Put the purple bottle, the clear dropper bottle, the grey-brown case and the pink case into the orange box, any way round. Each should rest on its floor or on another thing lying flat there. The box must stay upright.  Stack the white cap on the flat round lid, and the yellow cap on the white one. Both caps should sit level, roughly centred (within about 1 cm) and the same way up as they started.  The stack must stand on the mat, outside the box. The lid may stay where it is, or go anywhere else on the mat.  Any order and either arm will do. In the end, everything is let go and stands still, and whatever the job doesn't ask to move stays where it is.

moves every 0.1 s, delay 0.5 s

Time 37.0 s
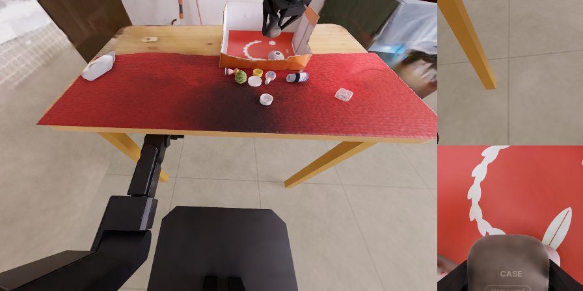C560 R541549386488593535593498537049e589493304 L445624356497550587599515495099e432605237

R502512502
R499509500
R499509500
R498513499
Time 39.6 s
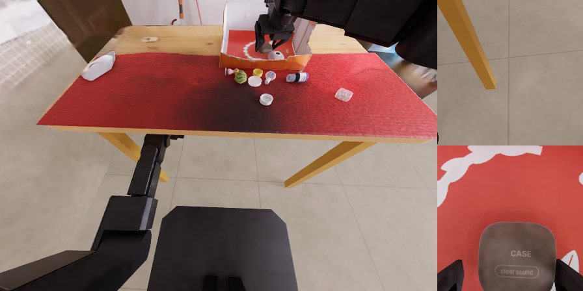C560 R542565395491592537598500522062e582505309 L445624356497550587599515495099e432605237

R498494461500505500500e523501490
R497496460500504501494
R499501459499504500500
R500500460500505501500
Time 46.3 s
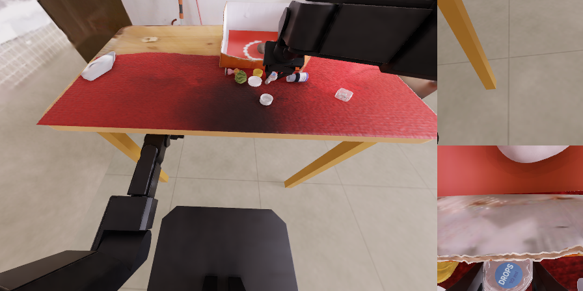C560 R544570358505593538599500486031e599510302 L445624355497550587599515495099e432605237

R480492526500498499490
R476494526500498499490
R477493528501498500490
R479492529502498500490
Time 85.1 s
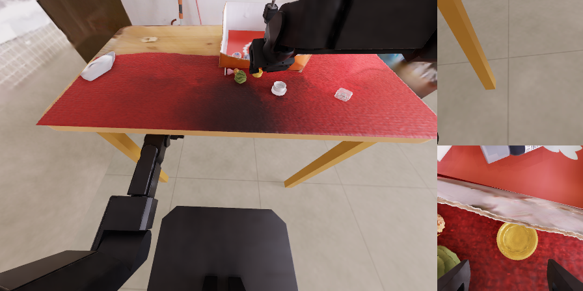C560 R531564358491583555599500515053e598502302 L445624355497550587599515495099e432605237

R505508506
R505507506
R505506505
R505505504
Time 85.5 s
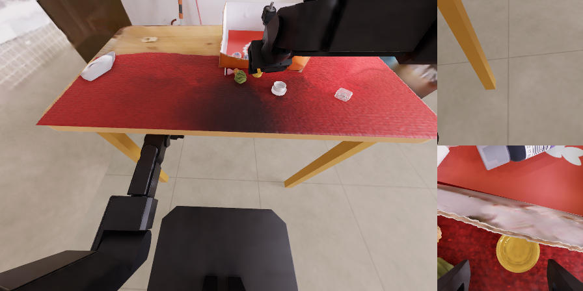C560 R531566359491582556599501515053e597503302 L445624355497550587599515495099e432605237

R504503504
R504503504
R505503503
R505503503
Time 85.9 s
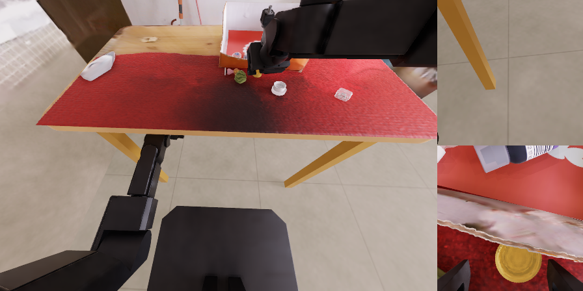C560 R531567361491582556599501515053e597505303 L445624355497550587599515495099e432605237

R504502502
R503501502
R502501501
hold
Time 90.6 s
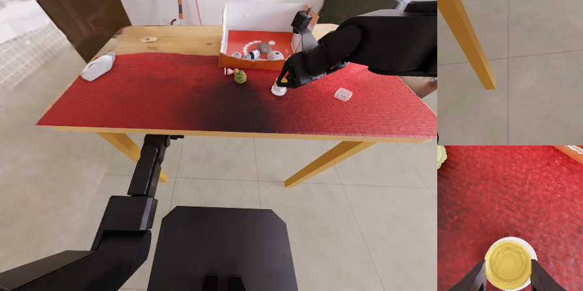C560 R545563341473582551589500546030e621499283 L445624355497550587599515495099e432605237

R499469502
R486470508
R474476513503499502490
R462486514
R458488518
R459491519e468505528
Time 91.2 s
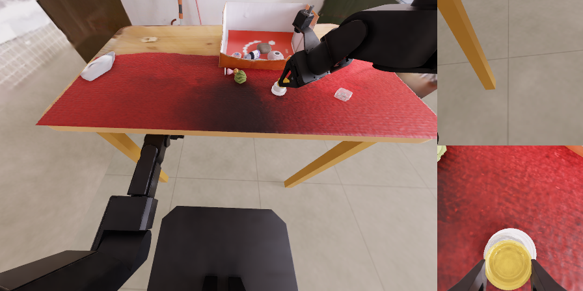C560 R546561340474584548589500546030e621498282 L445624355497550587599515495099e432605237

R461493518e468507526
R459497517
R461497516
R472495512
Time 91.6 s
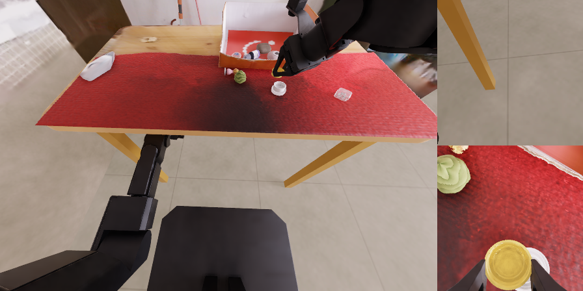C560 R539555343474583549588500547030e616495286 L445624355497550587599515495099e432605237

R478502510
R479506510
R477508507
R483508504
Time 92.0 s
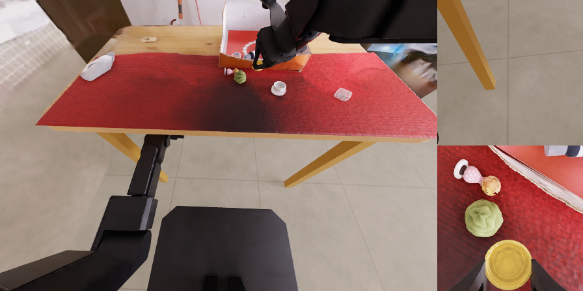C560 R526554348474582550588499547030e606496295 L445624355497550587599515495099e432605237

R491508504
R494509504
R494507504e495512505
R494507503e495511505
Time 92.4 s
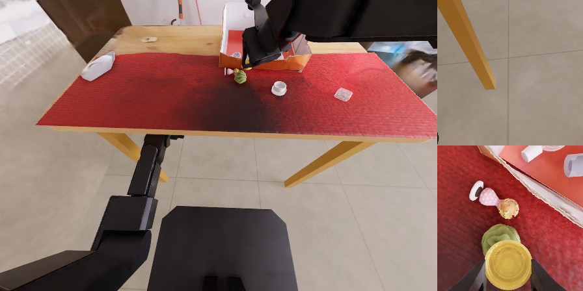C560 R519556351474583550588500547030e600497300 L445624355497550587599515495099e432605237

R493508502
R493505502
R494507502
R494505502
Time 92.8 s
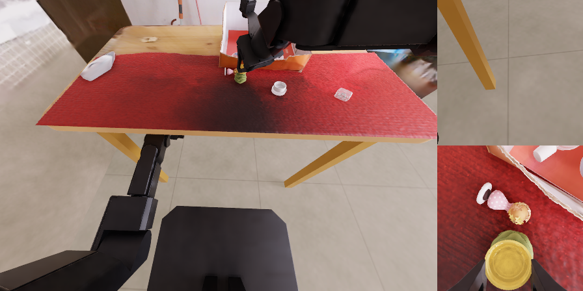C560 R518560352473582550588500547030e598500301 L445624355497550587599515495099e432605237

R494505501
R494505501
R494505501
R494505501
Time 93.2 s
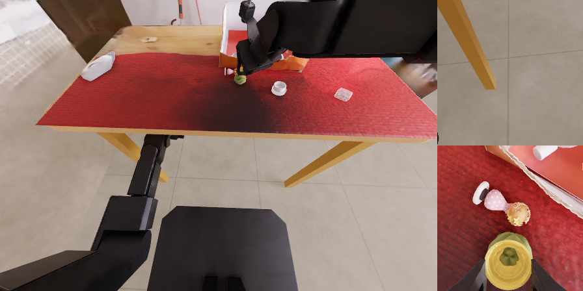C560 R518562352473582551588500547030e598502302 L445624355497550587599515495099e432605237

R494505501
R494505501
R494505501
R495501500
R496497500
R497488500
R499479500
R499467502
R498458504
R498466505503501502490
R498482504502501502490
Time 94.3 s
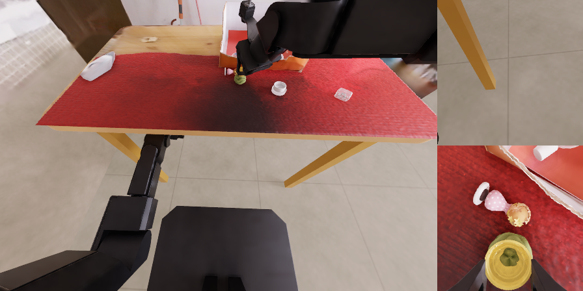C560 R518562352473582550588500547030e598502302 L445624355497550587599515495099e432605237

R498493501
R498494501
R498494501
R498494501
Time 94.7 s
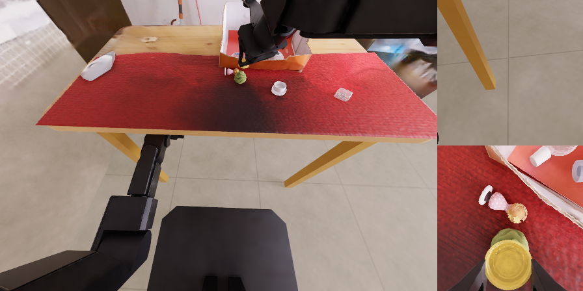C560 R518553352474583549588500547030e598497301 L445624355497550587599515495099e432605237

R498494502
R499496502
R499497502
R499497501
R499498501
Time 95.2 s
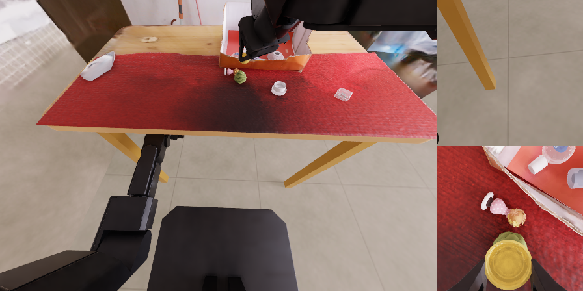C560 R518551352474583550588500547030e598496300 L445624355497550587599515495099e432605237

hold
hold
hold
R511502496
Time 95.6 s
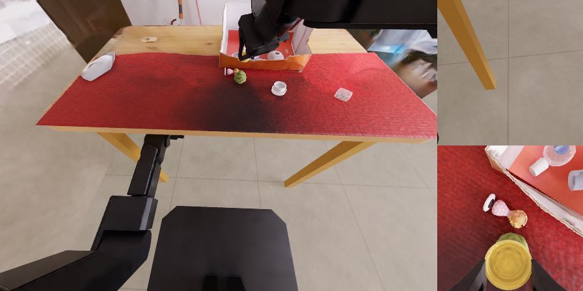C560 R517551352473582550588501547030e598496300 L445624355497550587599515495099e432605237

R522504492
R532506489
R531507487
R529509485
R529510485
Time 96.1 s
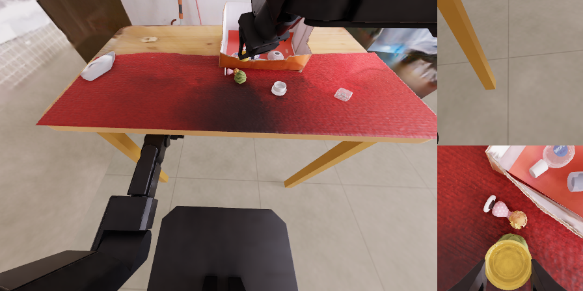C560 R518550352473582550588501547030e599496299 L445624355497550587599515495099e432605237

R530510486
R530511486e527511480
R519509489e518510487
R514514489
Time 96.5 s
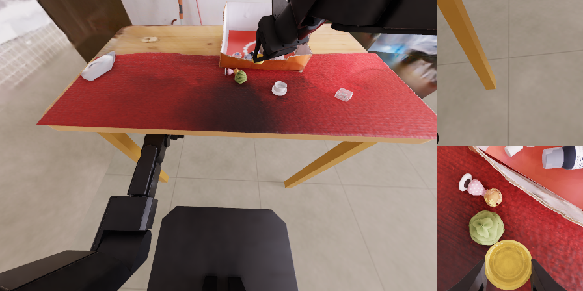C560 R528551349473582550589502546030e608497294 L445624355497550587599515495099e432605237

R511515489500498500490
R517517489
R512515490
R505517492
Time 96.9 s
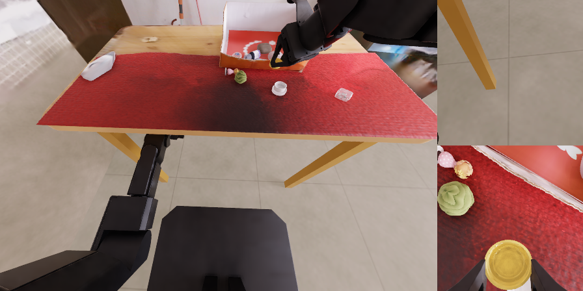C560 R540552345474581552589500546030e617498286 L445624355497550587599515495099e432605237

R500518493
R502521493497499498490
R502519493498499498490
R501517494
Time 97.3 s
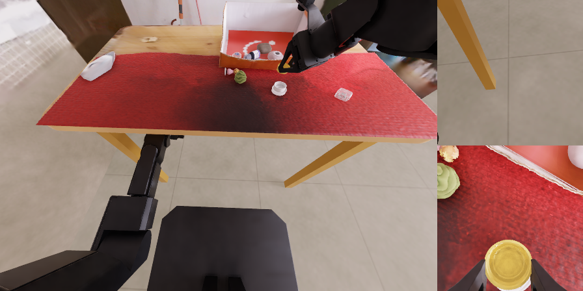C560 R544554343473581552589500546030e622500282 L445624355497550587599515495099e432605237

R501517493
R501518493
R502515494
R502512494
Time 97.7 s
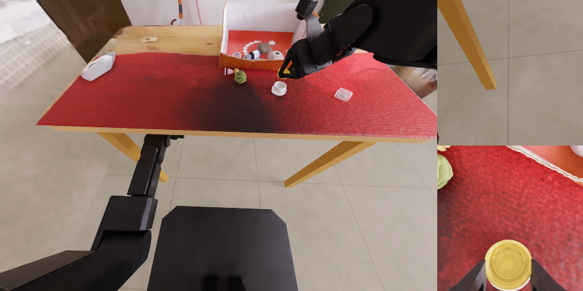C560 R545557343473581552589500546030e622502282 L445624355497550587599515495099e432605237

R502510495
R502509495
R502509495
R502509495
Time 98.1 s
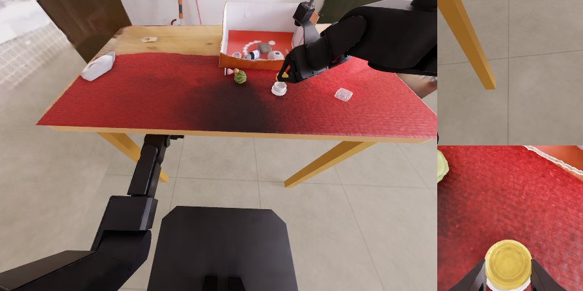C560 R545560343473581552589499546030e622503282 L445624355497550587599515495099e432605237

R501507495
R500504497
R500502499
hold
hold
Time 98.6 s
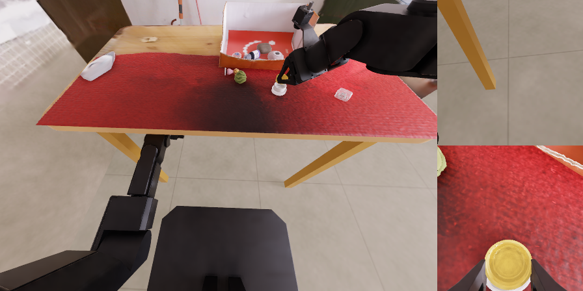C560 R545561342474581552589499546030e622503282 L445624355497550587599515495099e432605237

hold
R500501500499500500526
R500501500499500500526
R500500500500500501518
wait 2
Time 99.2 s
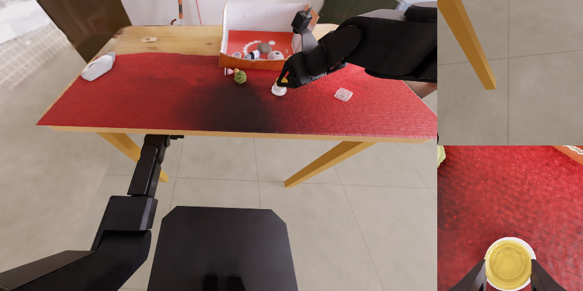C560 R545563341474582551588499547030e623504282 L445624355497550587599515495099e432605237

hold
hold
R501495499
R502492496
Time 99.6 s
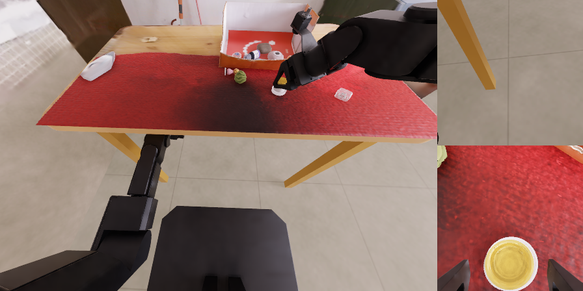C560 R545563341473582551588500547053e623504282 L445624355497550587599515495099e432605237

R505483493
R505476488
R507464486
R508460482
R510454479503499500500
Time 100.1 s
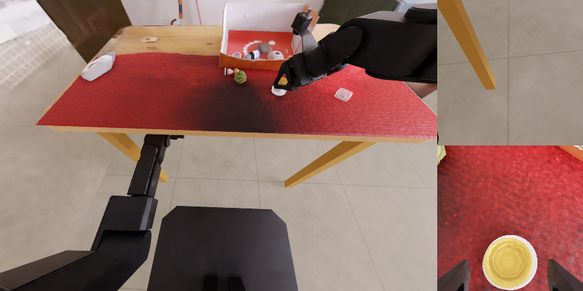C560 R546563341473582550588500547053e623504281 L445624355497550587599515495099e432605237

R511450476503499500500
R506465486504499501500e511494481
R500483496504499501500e505502493
R497498499
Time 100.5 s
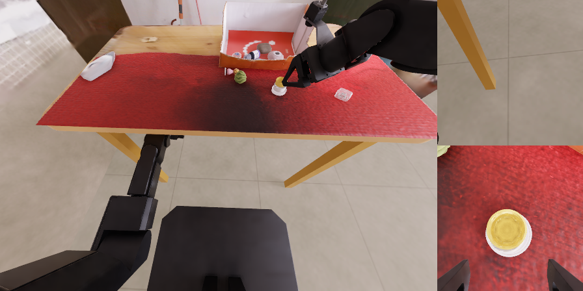C560 R549556335474583549589501546053e627501276 L445624355497550587599515495099e432605237

R498500499
R497498499
R498498499
R498499499
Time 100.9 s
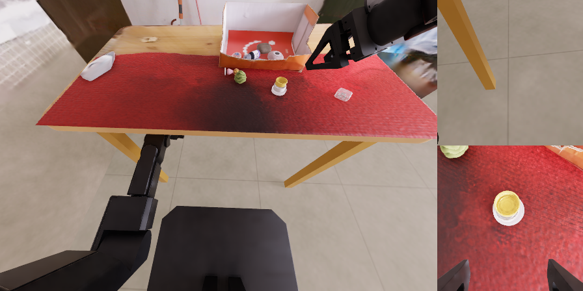C560 R553542328473582551588500547053e632496267 L445624355497550587599515495099e432605237

hold
hold
hold
hold
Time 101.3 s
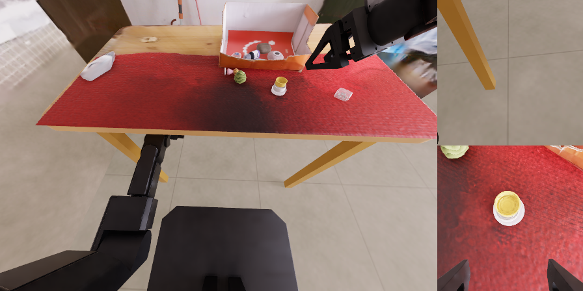C560 R553542328473582551588500547053e632496267 L445624355497550587599515495099e432605237

hold
hold
hold
hold
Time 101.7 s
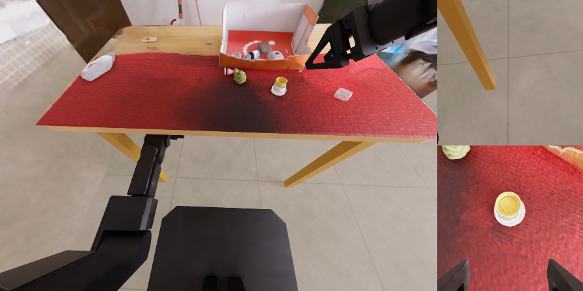C560 R553542328473582551588500547053e632496267 L445624355497550587599515495099e432605237

hold
hold
hold
hold
